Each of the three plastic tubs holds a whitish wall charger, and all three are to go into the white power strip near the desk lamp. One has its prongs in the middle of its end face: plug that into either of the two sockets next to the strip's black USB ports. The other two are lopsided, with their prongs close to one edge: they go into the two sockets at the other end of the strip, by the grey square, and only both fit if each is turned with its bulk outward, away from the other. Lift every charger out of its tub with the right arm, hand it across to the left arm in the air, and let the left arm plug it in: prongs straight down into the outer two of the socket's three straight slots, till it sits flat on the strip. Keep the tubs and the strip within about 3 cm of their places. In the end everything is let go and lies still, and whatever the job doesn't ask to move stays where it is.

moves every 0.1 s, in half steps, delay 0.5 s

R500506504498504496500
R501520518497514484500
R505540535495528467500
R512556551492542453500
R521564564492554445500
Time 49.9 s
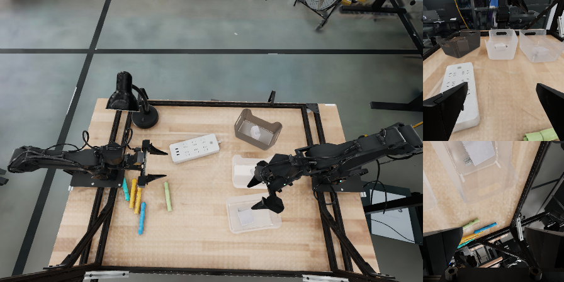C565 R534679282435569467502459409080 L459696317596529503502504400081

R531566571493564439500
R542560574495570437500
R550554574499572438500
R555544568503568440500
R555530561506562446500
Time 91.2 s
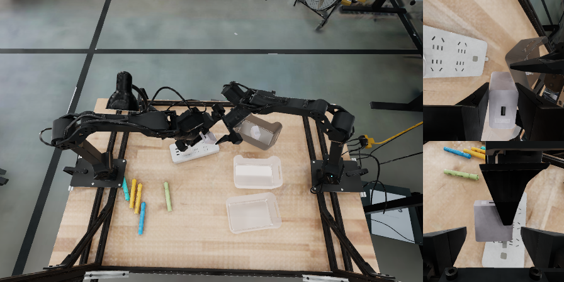C565 R503689345432566467455498589070 L497690346555578529568438539029

R517506507503502492500 L498514498494508520490
R517506507503502492500 L496516498492506519490
R523508508503504488500 L496518500492508525490
R519504508503504492500 L498514500492506519490
R517504507505502492500 L496516498492508521490
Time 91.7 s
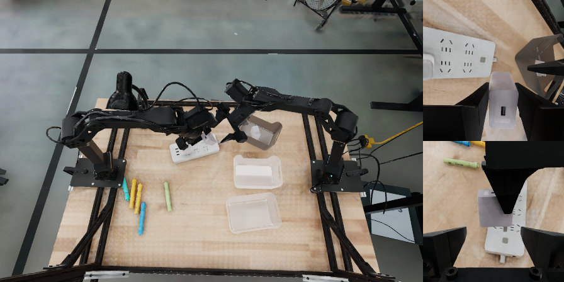C565 R509691346438572470457501590070 L496693346542588522579453539029

R521508508505502488500 L496518500492508525490
R517504507503502492500 L496514500492506519490
R519504508503504492500 L496516498492508521490
R523508508503504488500 L498518498492510525490
R518506505503502490500 L496516498494508520490
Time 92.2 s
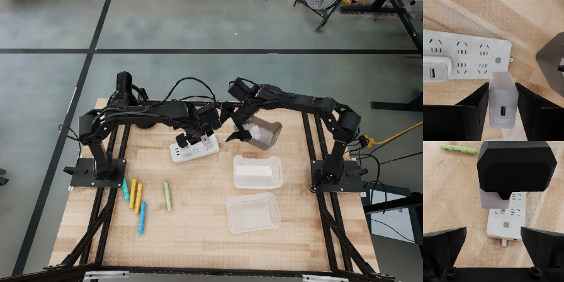C565 R513692348442577473459501591070 L497696346529595514587468537029

R519504508503502492500 L494518500495506516490
R523506510503504490500 L498520500493506517490
R517506507503504490500 L500514500495504512490
R517506507503502490500 L498512498497502508490
R521506508503502490500 L500516500498502506490
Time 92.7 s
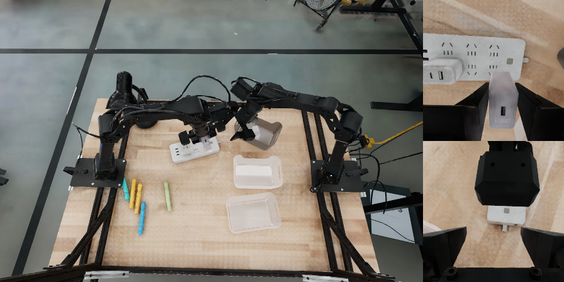C565 R519693350449583477462502592070 L495700345509599506594490531029

R519506508503504492500 L498512500498502506490
R519506508503504490500 L500508500
R523506508503504488500 L500506500
R517506507503502492500 L500506498
R519508508503502492500
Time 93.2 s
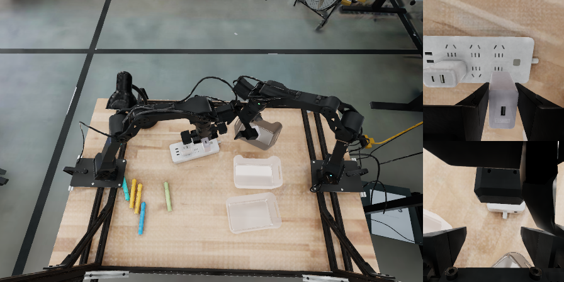C565 R524694352455587479464504593070 L495704345501600502596499529029

R523506510503504488500
R518506505503502490500
R517504507503502490500
R523508508503502490500
R520506506503502492500
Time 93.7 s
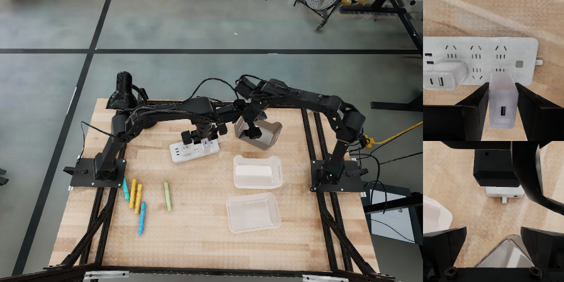C565 R528695353461591482467504594070 L495705345499600501596500529029

R517506507503504492500
R521506508503504488500
R518504505503502490500
R519504508503502490500
R523508508503504488500
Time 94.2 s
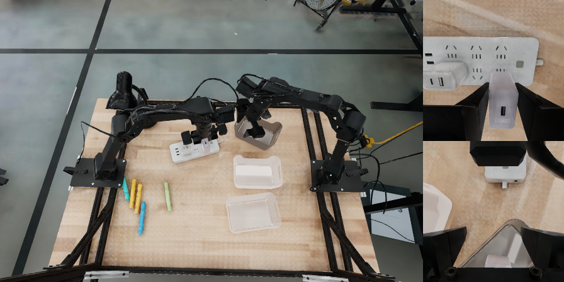C565 R534697356469594486469504595070 L495705345499600501596500529029

R519506508503504492500
R519506508503502492500
R523506510503504488500
R518506505503502490500
R517506507503502490500
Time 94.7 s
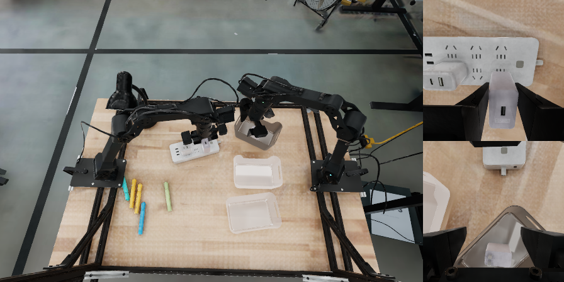C565 R538697357477597489472505596070 L495705345499600501596501529029

R519506508503502490500
R519506508503504492500
R518506505503504492500
R518506505503502490500
R518506505503502490500
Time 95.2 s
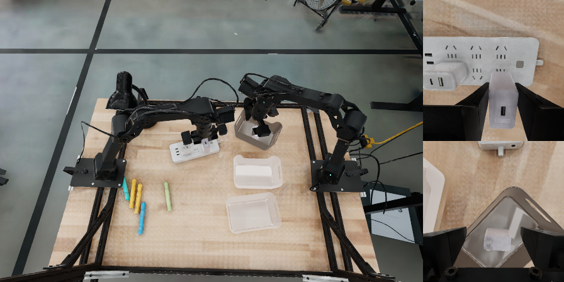C565 R543698359484598492474504597070 L495705345499600501596501529029

R514504505500502494500
R512504505500502496500
R514504505500502494500
R514504505502502494500
R512504503502502494500
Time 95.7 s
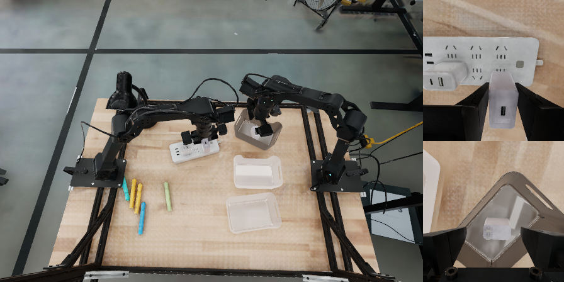C565 R547700361492600494477504597070 L495705345499600501596501529029

R508504503
R508502503500500496500
R510504503500500494500
R508502503
R508504503500502496500
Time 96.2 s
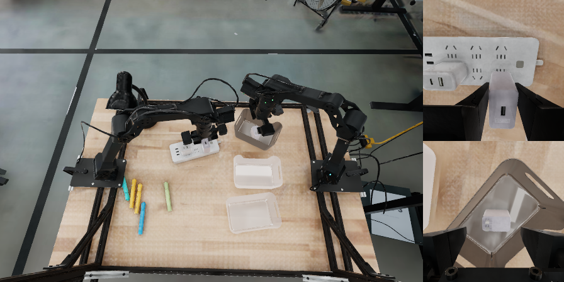C565 R550700362496600496478503598070 L495705345499600501596501529029

R510504503500502496500
R510504503502502494500
R510504503
R506502502
R506502502500502496500
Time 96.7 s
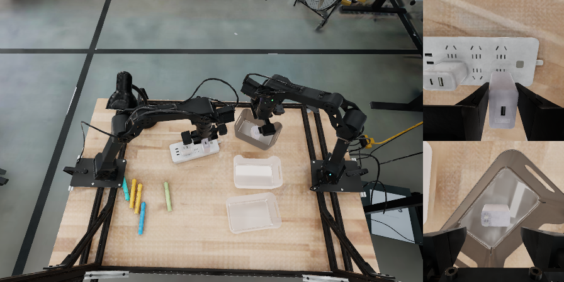C565 R552701362499600496479503598070 L495705345499600501596501529029

R508502503
R508502503500500496500
R504504500
hold
hold
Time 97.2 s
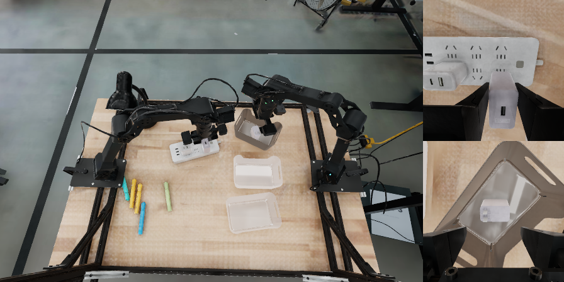C565 R554701363502600498481503598070 L495705345499600501596501529029

hold
L500504502
L502508500
L502510500
L500510500
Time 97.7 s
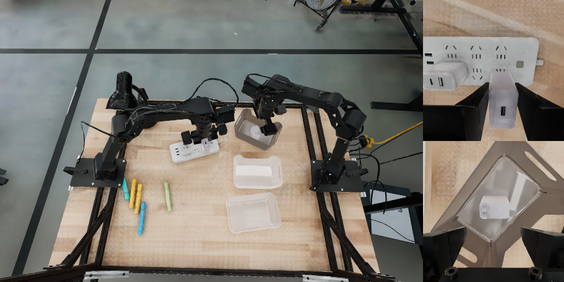C565 R555702363504600497481503598070 L495705345499600501596501529029

L500510500
L500506500
hold
hold
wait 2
L500502502
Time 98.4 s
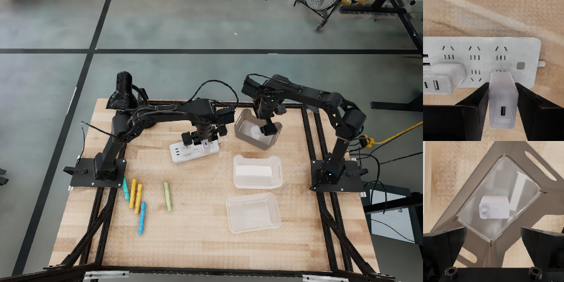C565 R555702363504600497481503598070 L495708346499600501596501529029

L500506500
L500508500
L498510500
L500510502
L500506502
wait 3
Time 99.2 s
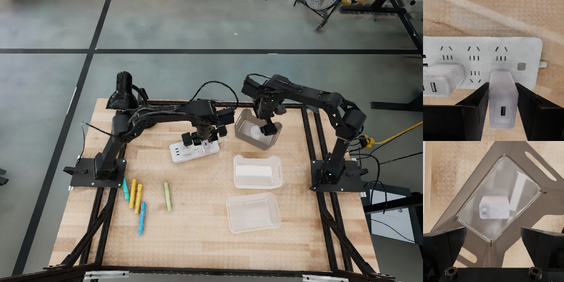C565 R555702363504600497481503598070 L495709345499600501596501529029

R500504500 L500508500
R500510500 L500514500
R498518500 L500518500
R498526500 L500516500
R498528500 L500512500
R500528500500498500500 L498506500
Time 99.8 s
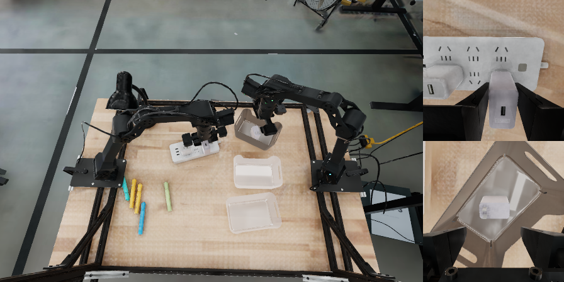C565 R555702363504600497481503598070 L495710345499600501596501529029

R500530500 L498506500
R500530502 L500504500
R498530500 L498502500500500500516
R500530498 L500498500500500500516
R500528500 L498500500500500502513
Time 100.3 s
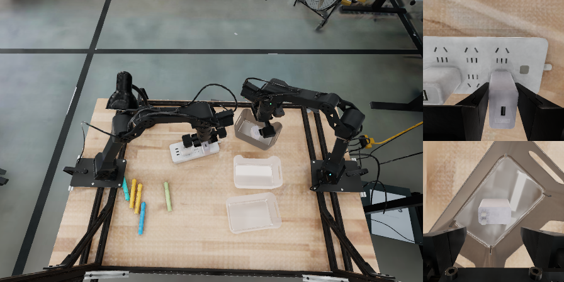C565 R555707363504600498480503598070 L495712346500600501596500529029

R502528500 L500498500
R502526500
R500524500
R500516500 L500498500
R500510500 L500494500
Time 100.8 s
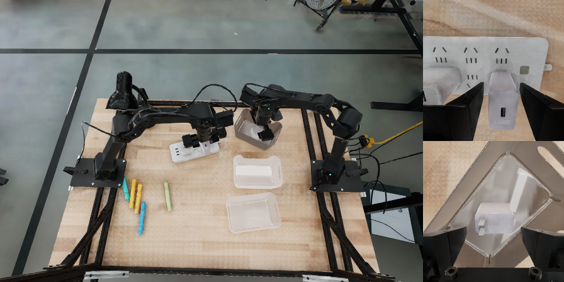C565 R555715363504600498480503598070 L495713346500600501596500529043

R500506500 L500490500
L500484500
R500500500500500500460 L500476500
R500500500500500500460 L500472500
R500500500500500500460 L500470500
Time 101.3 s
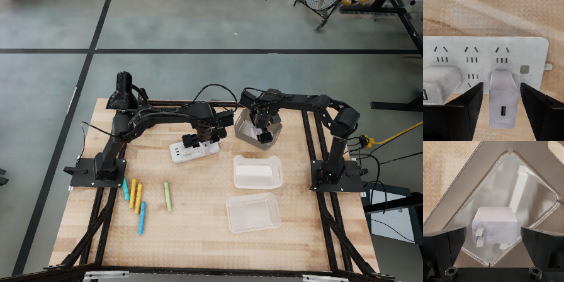C565 R555719363504600498480503598070 L495712345499600501596501529043

R500500500500500500460 L500470500
R500500500500500500460 L500470500500500500508
R500500500500500500460 L500470500500500500508
R500494500 L500470502500500500510
R500488500 L500470502500500500506
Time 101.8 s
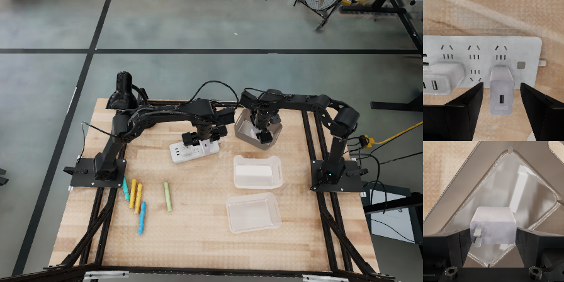C565 R555720363504600498480503598050 L495707345499600501596501529043

R500478500 L500476500
R500472500 L500482498
R500478500 L500488498
R500478500 L500492500
R500474500 L500494500
